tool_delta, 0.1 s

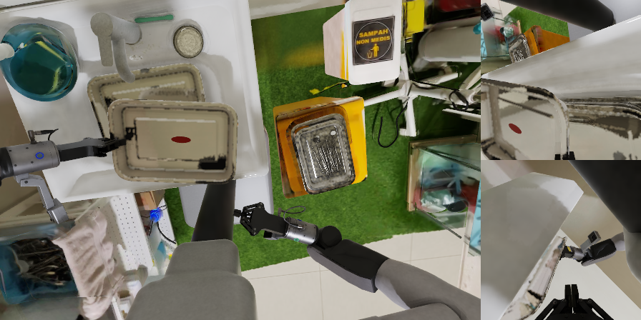R -15 658 -380, -95 0 31, -22 -70 -67, 0. L -299 654 -183, 65 76 -3, -75 66 3, 9. Camera 747, -1 94 -33, 100 1 0

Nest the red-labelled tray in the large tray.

R500500500 L498540476497496494491
